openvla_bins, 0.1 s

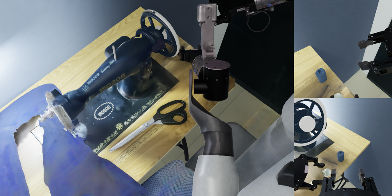R 178 -249 875, -88 16 45, 7 -89 44, 51. L 136 -148 903, -7 -44 89, 100 -9 4, 45. Camera 783, 0 -45 -89

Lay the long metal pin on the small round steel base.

128 128 128 128 128 128 188 131 133 120 130 130 131 161
